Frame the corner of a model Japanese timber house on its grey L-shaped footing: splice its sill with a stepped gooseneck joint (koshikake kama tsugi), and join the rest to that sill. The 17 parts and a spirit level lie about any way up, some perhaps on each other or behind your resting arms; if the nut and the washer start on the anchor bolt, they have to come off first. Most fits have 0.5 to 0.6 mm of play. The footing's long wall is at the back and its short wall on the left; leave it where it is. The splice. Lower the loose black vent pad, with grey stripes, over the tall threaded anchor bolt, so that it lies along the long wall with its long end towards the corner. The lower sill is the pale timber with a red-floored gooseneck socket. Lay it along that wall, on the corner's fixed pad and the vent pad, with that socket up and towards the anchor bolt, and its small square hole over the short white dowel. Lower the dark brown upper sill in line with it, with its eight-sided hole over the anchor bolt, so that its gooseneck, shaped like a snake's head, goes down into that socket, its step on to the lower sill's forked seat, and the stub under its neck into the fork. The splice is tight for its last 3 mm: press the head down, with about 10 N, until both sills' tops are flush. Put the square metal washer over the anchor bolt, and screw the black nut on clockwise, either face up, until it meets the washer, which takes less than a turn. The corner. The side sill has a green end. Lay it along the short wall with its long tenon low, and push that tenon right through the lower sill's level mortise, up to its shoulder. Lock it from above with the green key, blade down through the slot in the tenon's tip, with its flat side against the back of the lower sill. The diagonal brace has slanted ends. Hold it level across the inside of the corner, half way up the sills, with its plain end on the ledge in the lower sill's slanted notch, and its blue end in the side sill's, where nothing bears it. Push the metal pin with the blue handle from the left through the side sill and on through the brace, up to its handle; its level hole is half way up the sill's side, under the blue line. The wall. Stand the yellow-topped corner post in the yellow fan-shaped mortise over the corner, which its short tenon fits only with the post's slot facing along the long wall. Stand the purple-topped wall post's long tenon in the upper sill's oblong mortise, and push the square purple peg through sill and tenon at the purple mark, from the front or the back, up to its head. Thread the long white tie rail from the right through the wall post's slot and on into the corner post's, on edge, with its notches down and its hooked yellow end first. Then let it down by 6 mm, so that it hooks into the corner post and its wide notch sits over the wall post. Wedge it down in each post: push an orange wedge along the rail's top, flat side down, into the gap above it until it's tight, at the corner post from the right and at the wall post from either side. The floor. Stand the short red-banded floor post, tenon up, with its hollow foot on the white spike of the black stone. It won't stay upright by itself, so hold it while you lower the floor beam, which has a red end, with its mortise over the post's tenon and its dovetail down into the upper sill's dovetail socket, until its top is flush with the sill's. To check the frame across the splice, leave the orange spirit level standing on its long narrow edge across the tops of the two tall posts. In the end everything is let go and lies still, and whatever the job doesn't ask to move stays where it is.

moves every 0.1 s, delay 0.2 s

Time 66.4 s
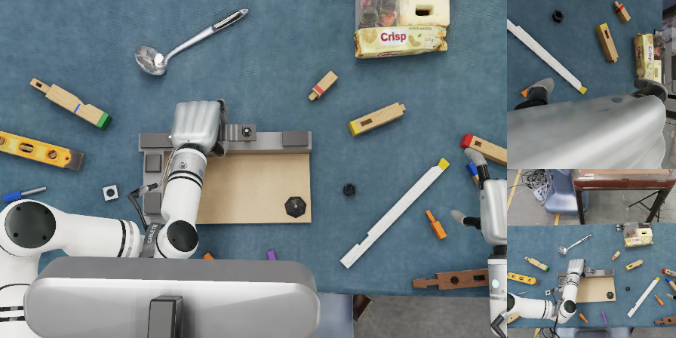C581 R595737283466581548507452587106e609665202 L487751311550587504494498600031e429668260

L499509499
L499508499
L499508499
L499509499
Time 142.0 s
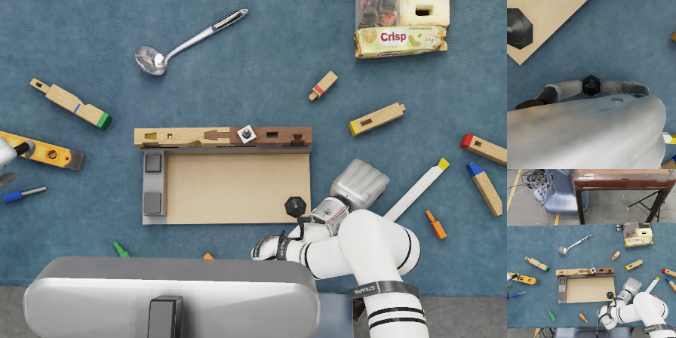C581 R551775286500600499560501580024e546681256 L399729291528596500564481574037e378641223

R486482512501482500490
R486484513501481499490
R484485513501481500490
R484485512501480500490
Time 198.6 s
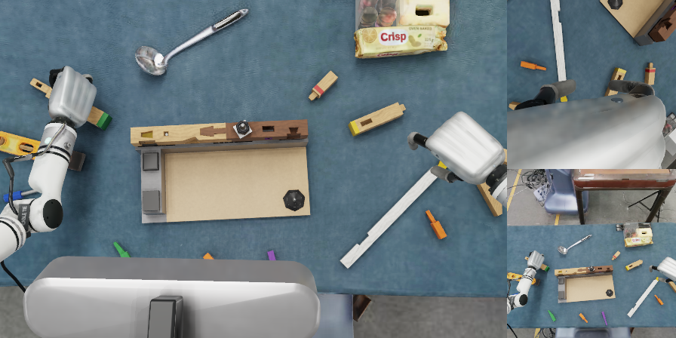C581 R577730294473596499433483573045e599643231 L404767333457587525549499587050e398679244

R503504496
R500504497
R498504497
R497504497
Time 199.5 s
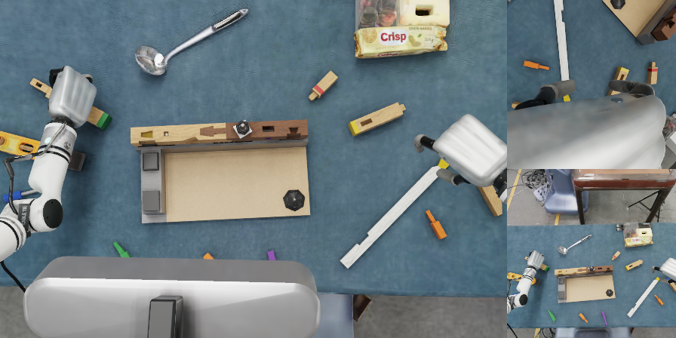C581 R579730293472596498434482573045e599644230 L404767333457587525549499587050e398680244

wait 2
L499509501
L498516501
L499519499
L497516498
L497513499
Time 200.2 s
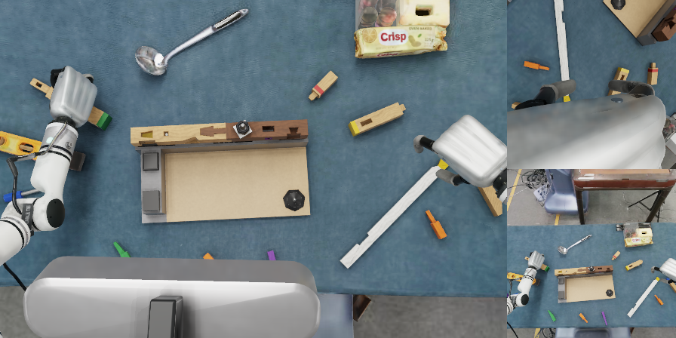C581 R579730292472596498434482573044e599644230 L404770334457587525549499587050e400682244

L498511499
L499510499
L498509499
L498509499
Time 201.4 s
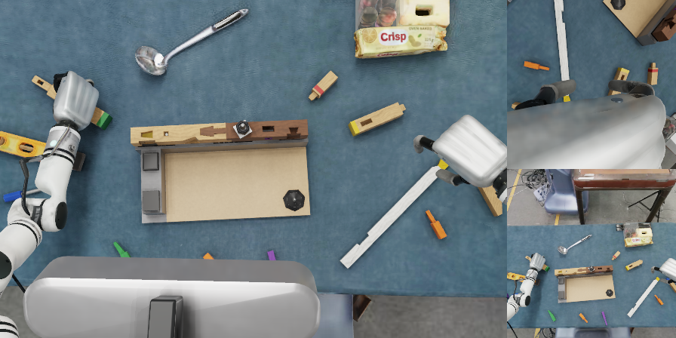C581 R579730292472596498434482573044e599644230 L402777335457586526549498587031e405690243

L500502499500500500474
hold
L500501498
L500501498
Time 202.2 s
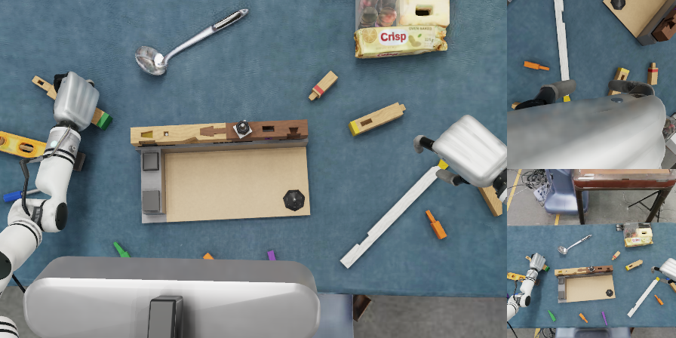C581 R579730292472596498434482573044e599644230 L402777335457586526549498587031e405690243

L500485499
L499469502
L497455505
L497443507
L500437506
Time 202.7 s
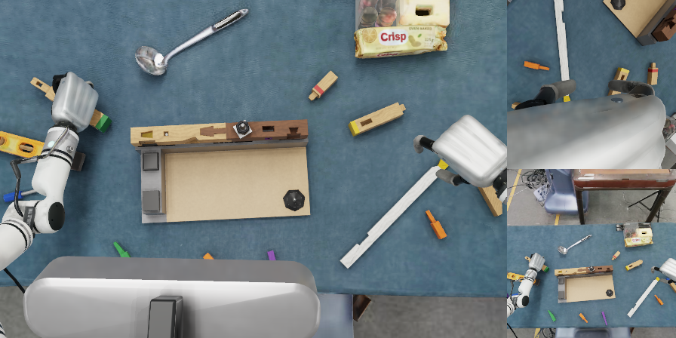C581 R579730292472596498434482573044e599644230 L403772333457587524549501587031e400682243

L501435505
L502438502502501500490
L513452490502508500490
L522463480502514500490
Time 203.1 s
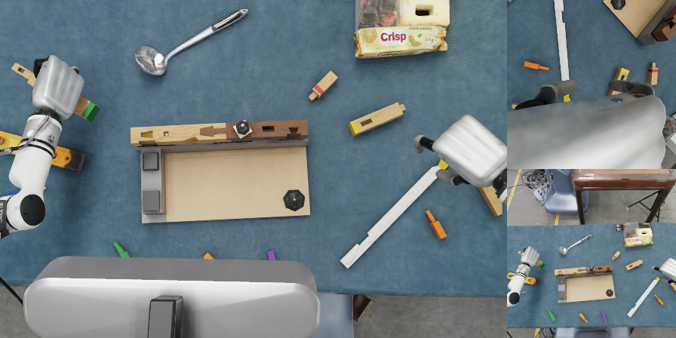C581 R579730292472596498434482573044e599644230 L403749333457587524549500587031e392663244

L526480473501516500490
L522485476502515501490
L520490479501513501490
L521492480502514501490
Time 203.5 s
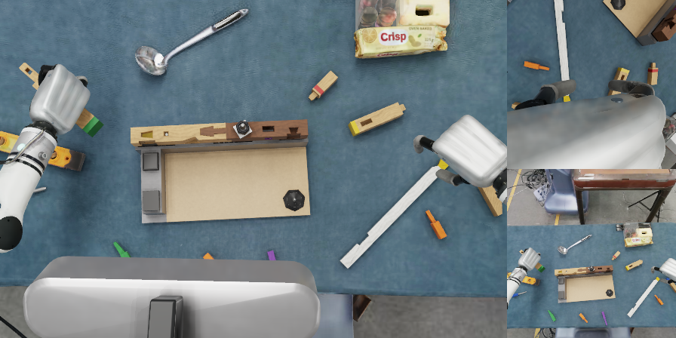C581 R579730292472596498434482573044e599644230 L412738323463587532564499577031e387651239

L523494478502515501490
L521496478502513501490
L520495479502513500490
L522495477501514500490
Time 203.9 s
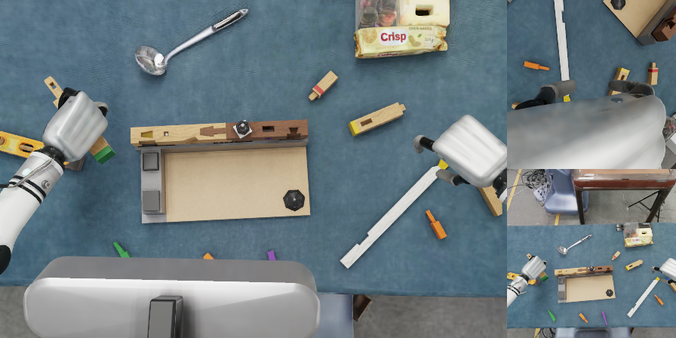C581 R579730292472596498434482573044e599644230 L422737312470587539579500561031e383648234

L521495479502514501490
L522496479502514500490
L522496477502514500490
L521495478502514501490
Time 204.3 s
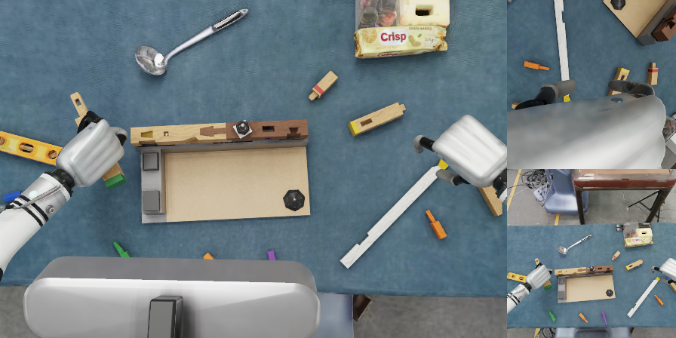C581 R579730292472596498434482573044e599644230 L430737304478587543588499547031e381647231

L522497478502514500490
L524499478502515500490
L524500478502514500490
L523505479502513499490
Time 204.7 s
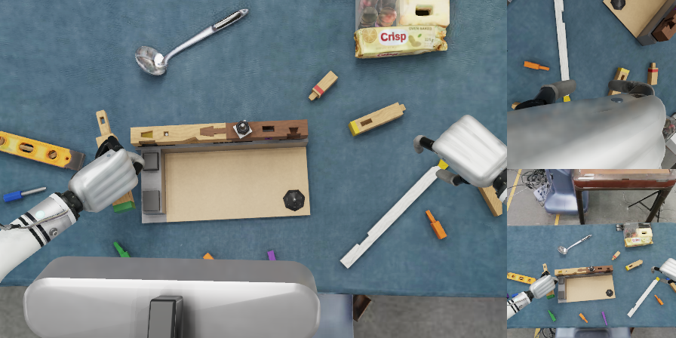C581 R579730292472596498434482573044e599644230 L440738292488587548596499526031e381647231

L524510478501514499490
L521511482501512500490
L514517491501507500490
L507523497501504499490
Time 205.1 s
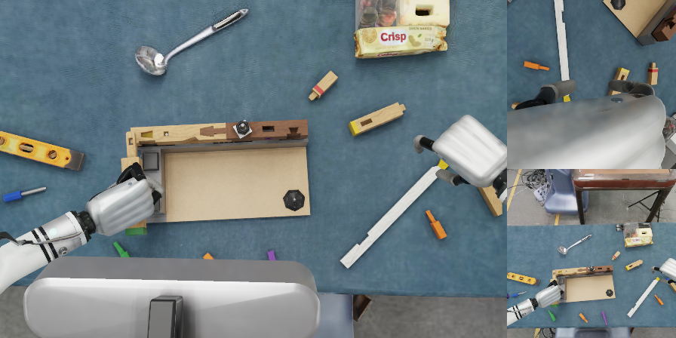C581 R579730292472596498434482573044e599644230 L447742284495587549599499511031e382650233

L504523499
L504517499
L504510500
L502508501
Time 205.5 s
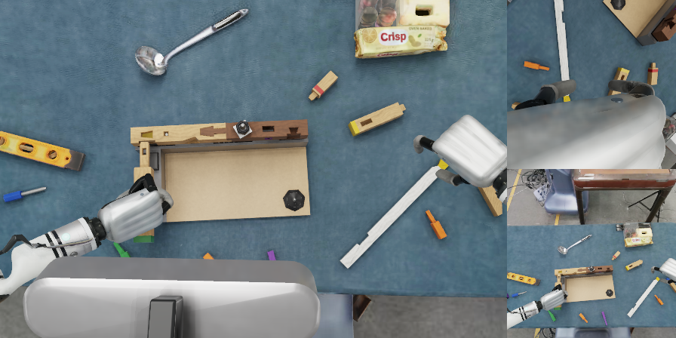C581 R579730292472596498434482573044e599644230 L450751282498587549600499506031e383658235

L501507502
L501507502
L502505502
L502504501
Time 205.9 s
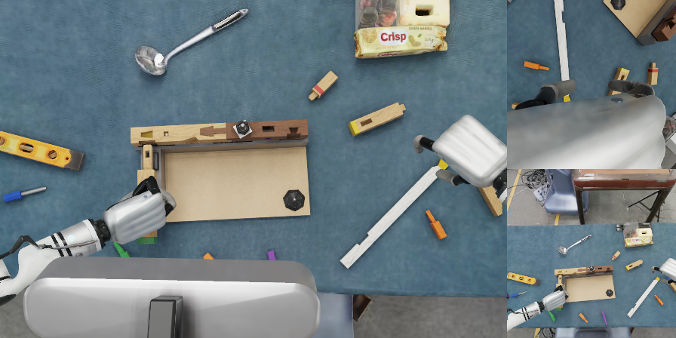C581 R579730292472596498434482573044e599644230 L450756281498587549600499506031e383663235

L502504501
L501503502
L501501502
L501500502
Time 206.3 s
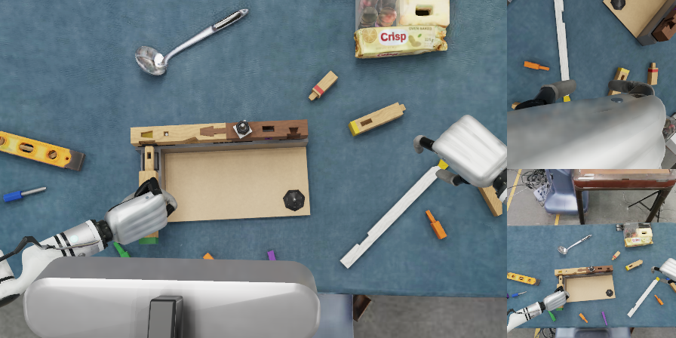C581 R579730292472596498434482573044e599644230 L450759281498587549600499506031e384665235

L501499502
L501498502
L502497501
L502497501
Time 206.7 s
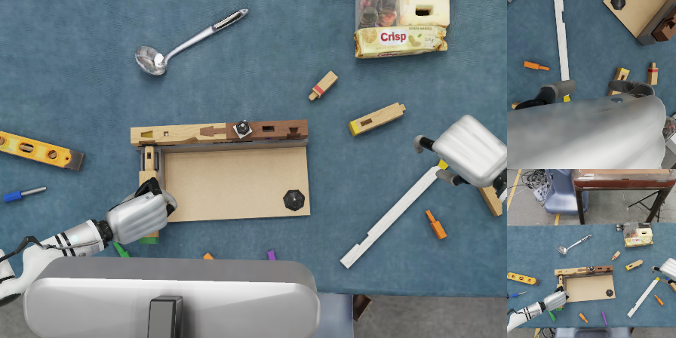C581 R579730292472596498434482573044e599644230 L450759282498587549600499506031e384666235

L502497502
L502498501
L501499501
hold
hold
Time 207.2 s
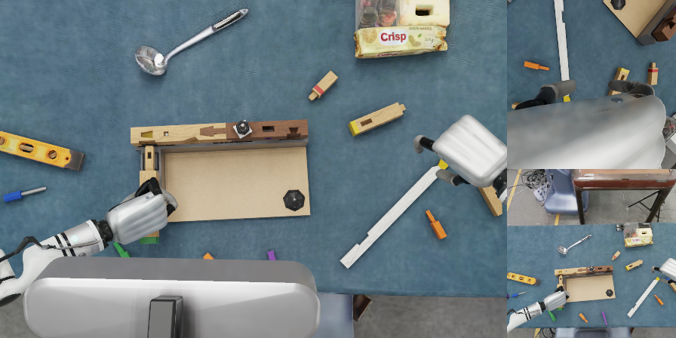C581 R579730292472596498434482573044e599644230 L450759282498587550600499506031e384667235

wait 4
L499502501500499500490
L498505502500497500490
L498505502
L498503502
L498501503
L498501504
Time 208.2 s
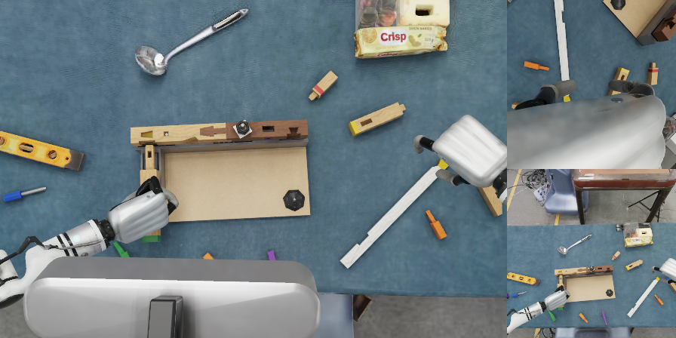C581 R579730292472596498434482573044e599644230 L450760282498586550600498508031e384668235

L499500505
L500500505
L499500505
L499501505
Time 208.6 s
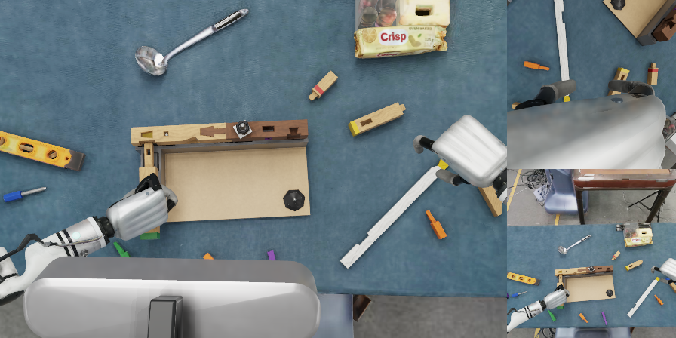C581 R579730292472596498434482573044e599644230 L450760284497587550600499508031e385668235

L500500505
L500500506
L500500508
L500500506
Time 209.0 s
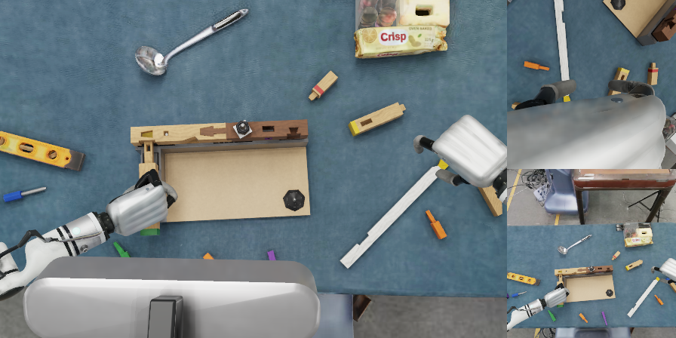C581 R579730292472596498434482573044e599644230 L450760286497587550600499508031e385668236

L500500505
L500500506
L500500506
L500500506
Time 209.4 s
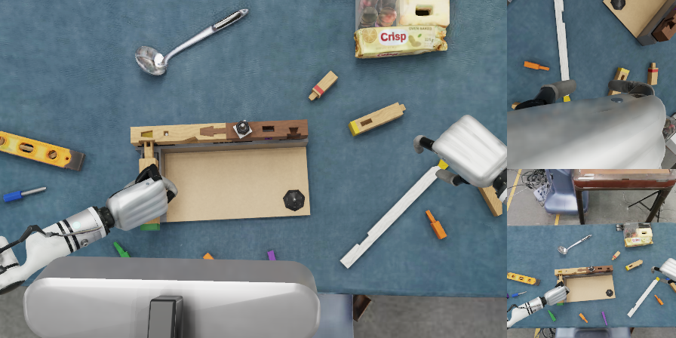C581 R579730292472596498434482573044e599644230 L450760288497587550600499508031e386668237

L500500507
L499500506
L499500506
L500500507
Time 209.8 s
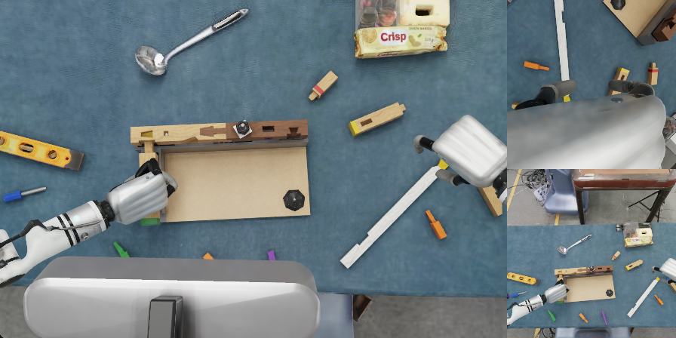C581 R579730292472596498434482573044e599644230 L450760291497587550600499508031e387668239

L500500506
L500500506
L499500507
L499500505
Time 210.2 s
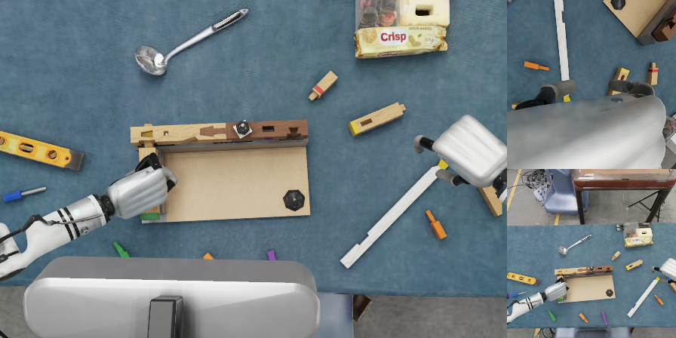C581 R579730292472596498434482573044e599644230 L450760293497587550600499508031e388668240

L500500504
L500500505
L500500505
L500500504
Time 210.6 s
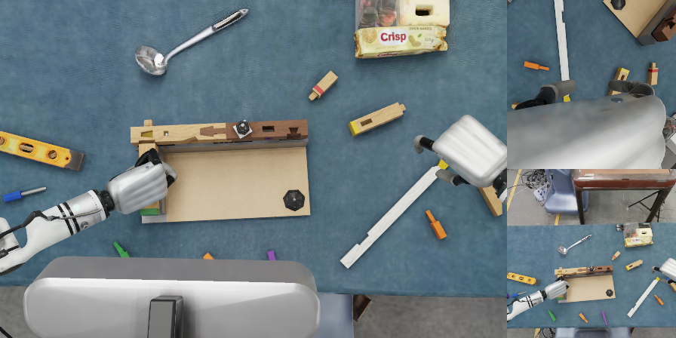C581 R579730292472596498434482573044e599644230 L449760296497587550600499508031e389668241

L500500503
L500500502
hold
hold
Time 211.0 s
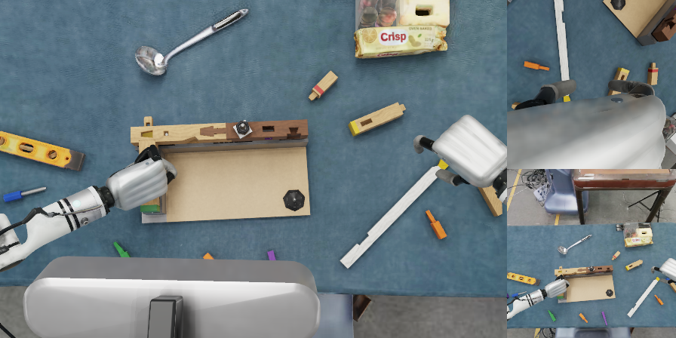C581 R579730292472596498434482573044e599644230 L449760297497587550600499508031e390668241

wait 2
L500500501500500499514
L500500501500500499506
L500500501500500500505
hold
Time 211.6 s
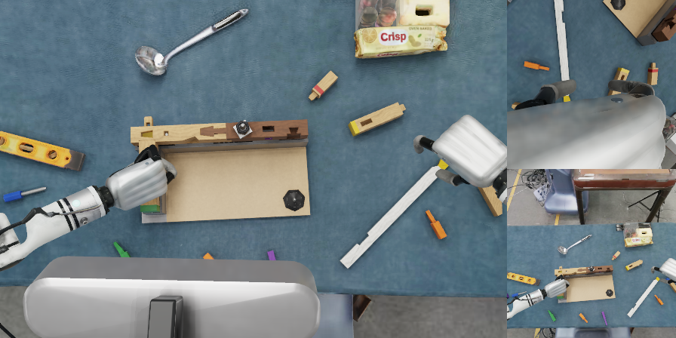C581 R579730292472596498434482573044e599644230 L449760297498587550600498508031e390668241

hold
hold
L500499501500500500516
L500498500500500500516
L499498500500499500510
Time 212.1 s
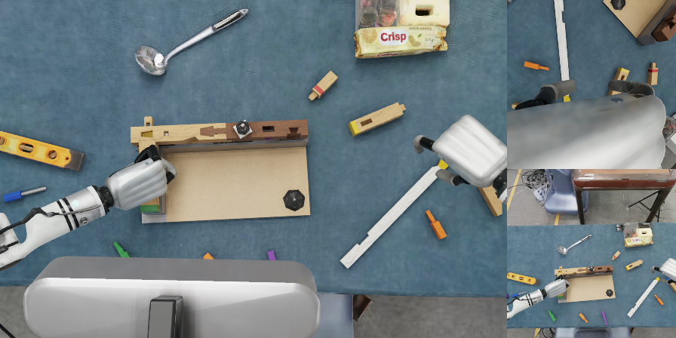C581 R579730292472596498434482573044e599644230 L449760297498587550600498508033e390668241

hold
L497501500
L497502500
L497501500
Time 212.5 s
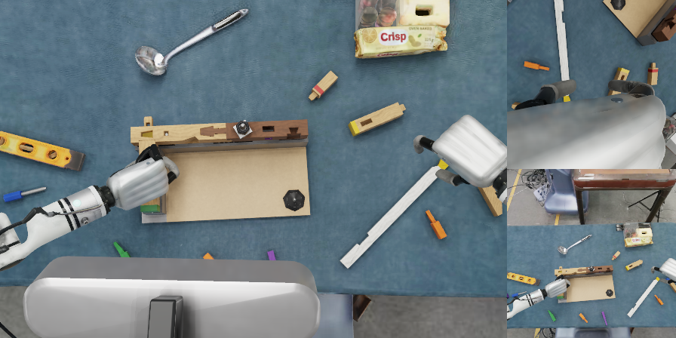C581 R579730292472596498434482573044e599644230 L450759297498587550600497508041e390668241

L498501500
hold
hold
hold
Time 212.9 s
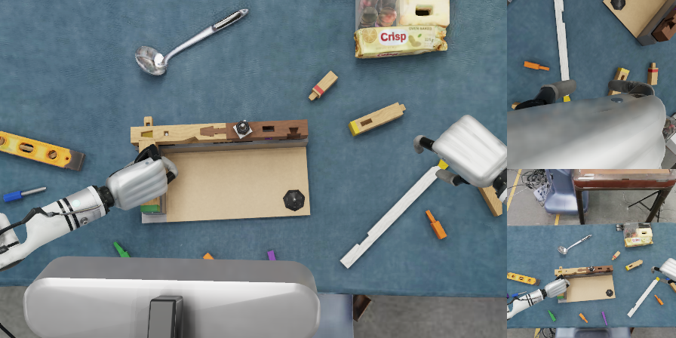C581 R579730292472596498434482573044e599644230 L450760297498587550600498508041e390668241

hold
L500497499
L500494499
L500483497
L500475495
L498477483500496500495
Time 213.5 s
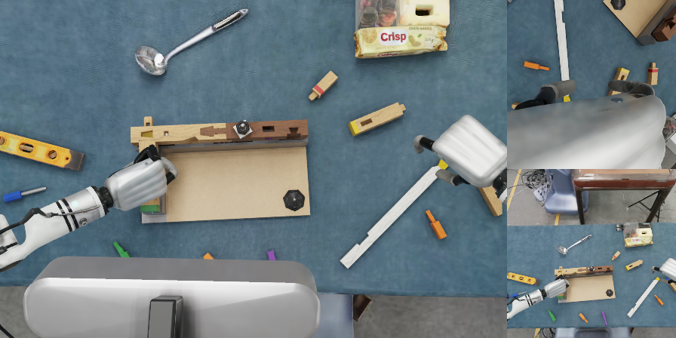C581 R579730292472596498434482573044e599644230 L449757296497587550600498509041e388665240

L494484472500493500495
L495493476498494499500
L494499478499493500500
L493503472500491500500
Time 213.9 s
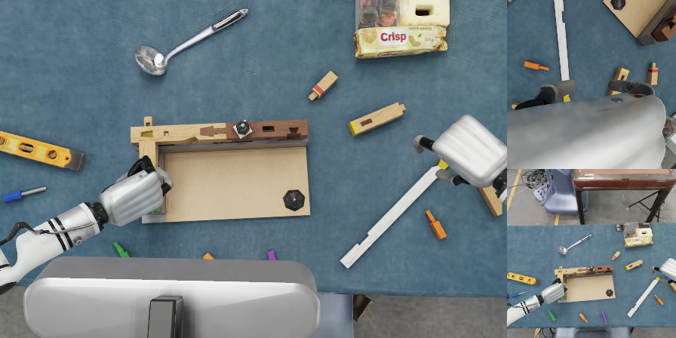C581 R579730292472596498434482573044e599644230 L448750289495586550599498514041e383660235

L492508462497489499500
L496505475498492499500
L497504475498492499500
L494504471500490499500
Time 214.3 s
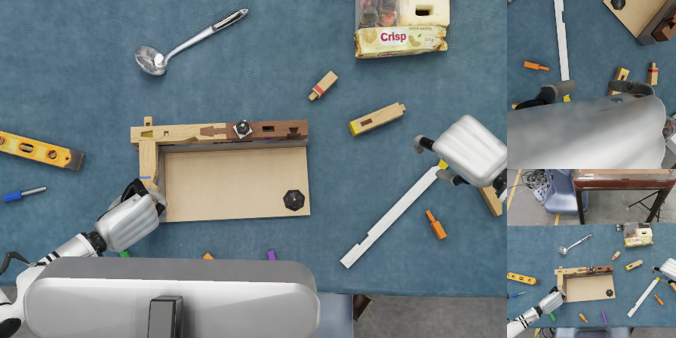C581 R579730292472596498434482573044e599644230 L445752277487586549597500526041e377664223

L494507463498489498500
L496505475498492498500
L496505476499492498500
L494506471500491500500
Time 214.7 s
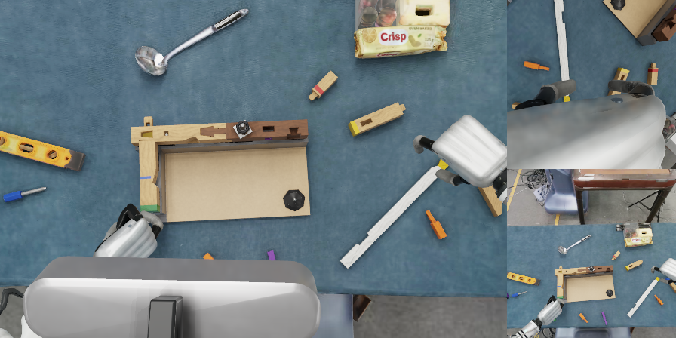C581 R579730292472596498434482573044e599644230 L443753267482586547593500537041e374670213

L495509463499490499500
L498504478499493498500
L498513485500495499500
L497519488501496500500
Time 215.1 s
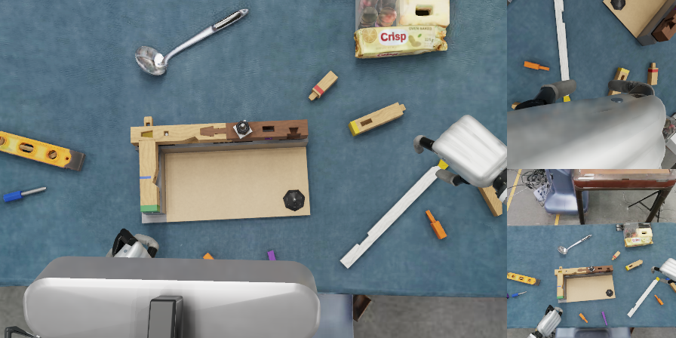C581 R579730292472596498434482573044e599644230 L441756255476587544588500547041e374677201

L498522485500497500500
L499516489500497500500
L500511492
L500509495500498499500
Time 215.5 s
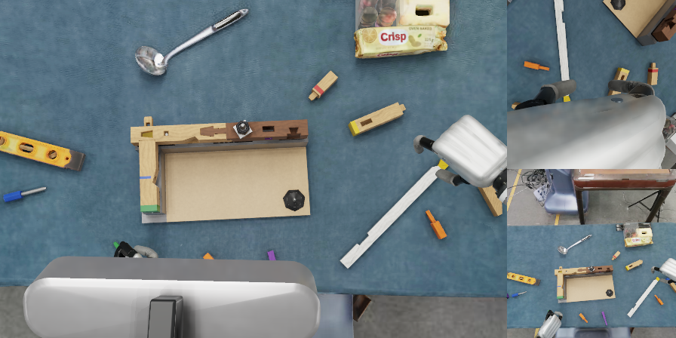C581 R579730292472596498434482573044e599644230 L439764249474587543585500553041e377683196

L500509496
L500508496
L500506497
L500506498500499500500
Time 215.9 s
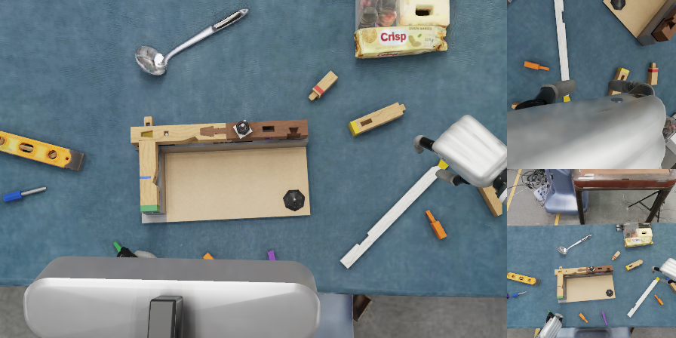C581 R579730292472596498434482573044e599644230 L439767248473587542584500554041e378686194

L501507498
L501505498
L500503498
L500502499
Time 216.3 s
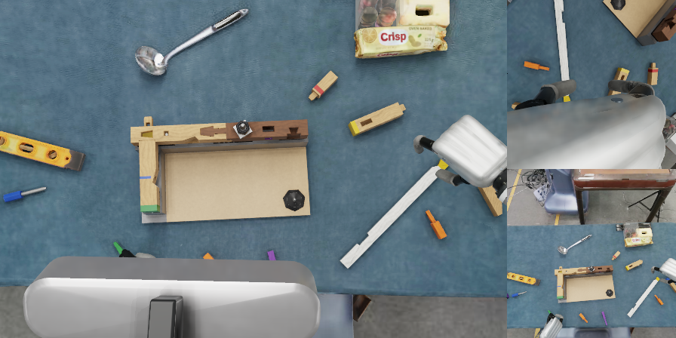C581 R579730292472596498434482573044e599644230 L439770247473587542584500555041e379688193

hold
hold
hold
hold
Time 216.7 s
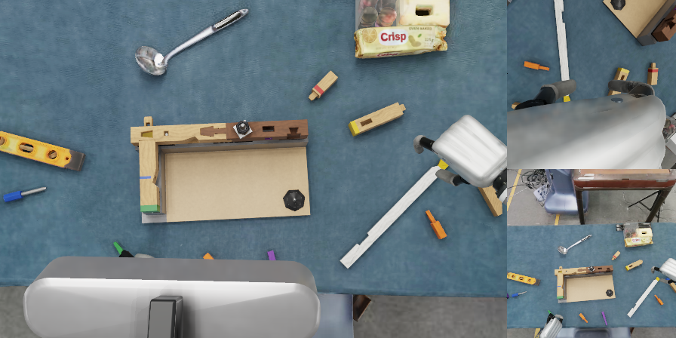C581 R579730292472596498434482573044e599644230 L438770247473587541584500555041e380689193

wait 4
L500509501
L500516501501499500500
L500516501
L499512502
L498510502
L499508503
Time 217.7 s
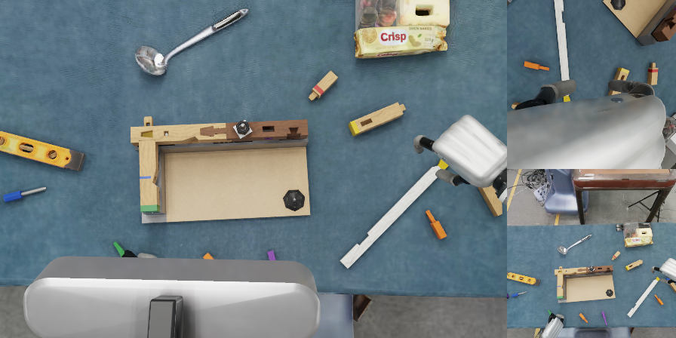C581 R579730292472596498434482573044e599644230 L439776247473587542583499556041e382693193

L500507503
L499507503
L499505502
L499504502500500500482
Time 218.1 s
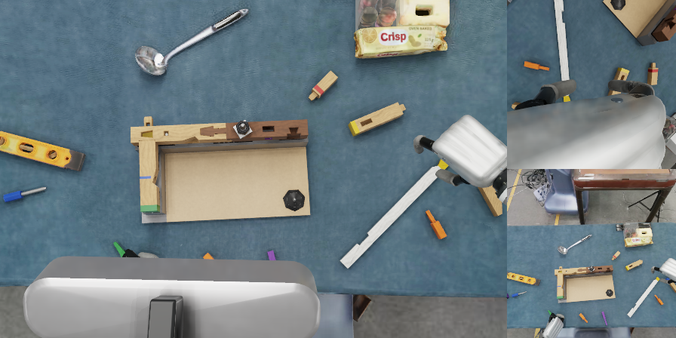C581 R579730292472596498434482573044e599644230 L438780247473587542583499556041e383695194

L499504503500500500482
L499503503500500500486
L499501502500500500494
L499501501500500500484
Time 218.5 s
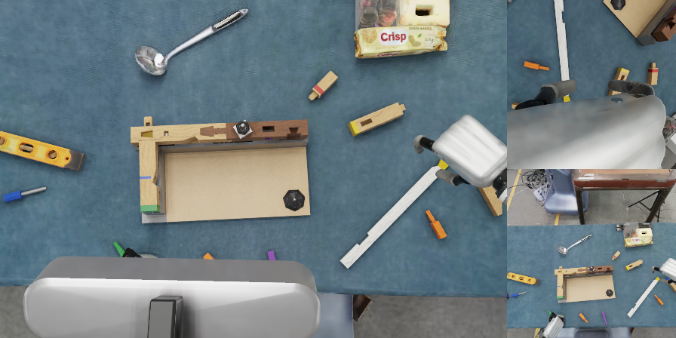C581 R579730292472596498434482573044e599644230 L438781248473587542583499556020e384696194

L499501501500500501488
L499500501500500501491
L499500500500500500491
L499500500500500500491
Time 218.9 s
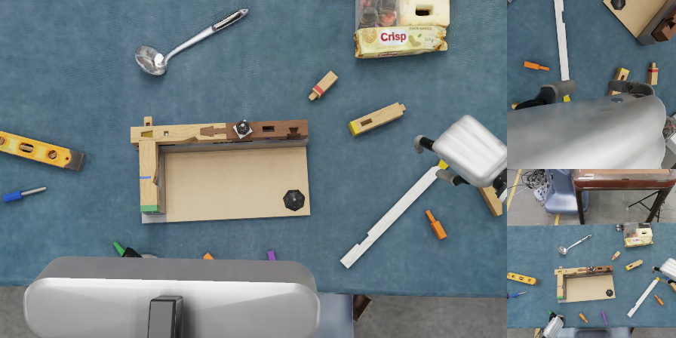C581 R579730292472596498434482573044e599644230 L438781248473587542583499556014e384696194

hold
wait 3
L500493500
L500485500
L499474501498499498491
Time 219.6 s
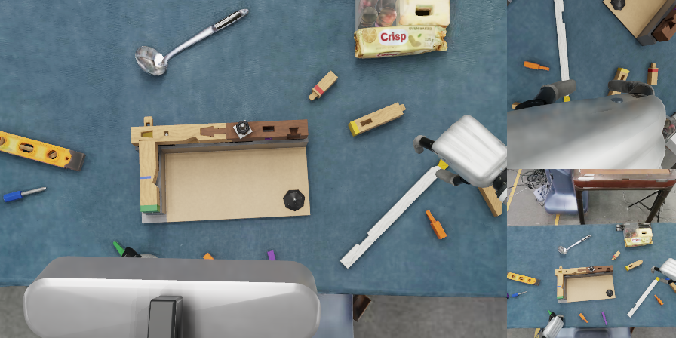C581 R579730292472596498434482573044e599644230 L438781248473587542583499555014e384695194

L498468503497498497491
L495468508493495493491
L493472511489493489491
L491473514488492488491
